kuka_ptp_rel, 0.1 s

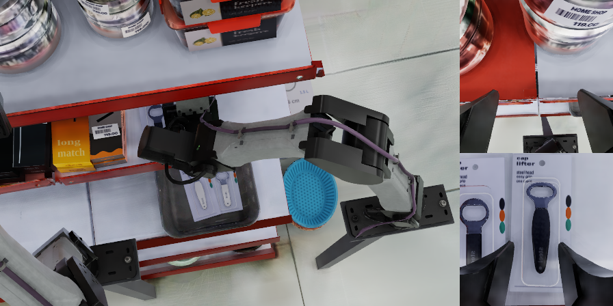R joints 70 118 76 -25 48 61, 248 57 342, 79 -2 -61, -3 -100 0, 49. L joints 32 65 115 -87 28 20, 187 349 733, 85 -1 -53, -3 -100 -2, 87. Camera -152 52 1430, 28 -5 -96, -18 -98 0

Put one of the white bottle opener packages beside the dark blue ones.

R: PTP_REL {A1 2.35, A2 -1.09, A3 0.81, A4 -4.65, A5 1.09, A6 2.65}
R: GRIP(49.2)
